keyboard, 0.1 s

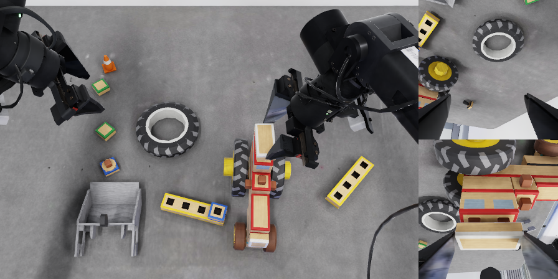R 104 519 312, -46 89 -2, -2 -3 -100, 63. L -182 465 366, 46 86 23, -46 1 89, 74. Camera 716, 1 86 51, 100 -1 0

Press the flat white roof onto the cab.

R> s1 x41
